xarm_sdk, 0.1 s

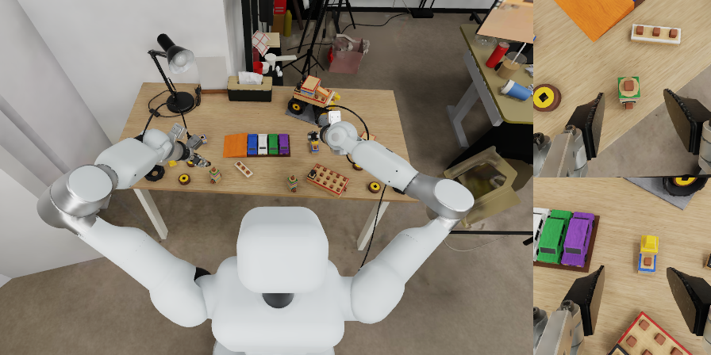R 677 -163 198, 63 11 -77, 16 -99 0, 53. L 554 285 182, 40 -31 -86, -60 -80 1, 47. Camera -171 20 1177, 55 2 -84, 2 -100 -1
right.set_servo_cartesian([677.0, -162.8, 198.0, -179.7, -39.5, 9.3])
right.set_gripper_position(448)
left.set_servo_cartesian([554.1, 285.4, 181.5, 179.4, -30.3, -36.6])
left.set_gripper_position(401)

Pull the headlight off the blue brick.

right.set_servo_cartesian([695.6, -173.1, 145.0, -179.5, -38.0, 6.7])
right.set_gripper_position(453)
left.set_servo_cartesian([554.1, 285.6, 181.6, 179.5, -30.4, -36.6])
left.set_gripper_position(405)
